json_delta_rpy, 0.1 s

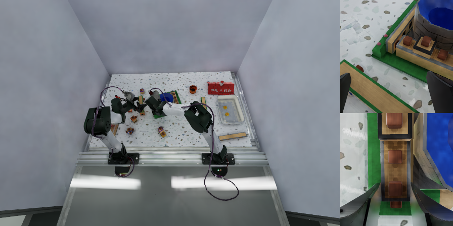R 349 97 47, 69 21 -70, 29 -96 1, 31. L 393 216 96, 72 -68 -13, -68 -73 0, 86. Camera -208 -47 932, 51 5 -86, 1 -100 -5

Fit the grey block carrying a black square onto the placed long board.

{"right": {"position": {"x": 0.3, "y": 0.0, "z": 0.2}, "grip": 0.00}}
